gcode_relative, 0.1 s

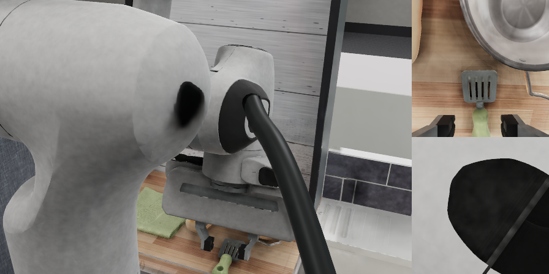R 235 -61 30, -26 -2 -97, 4 -100 1, 43. Camera -254 -236 463, 83 35 -44, 39 -92 0

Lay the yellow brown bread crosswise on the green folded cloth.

G91 G1 X9.9 Y7.7 Z8.3 A0.1 B-0.5 C-2.4 S58.3
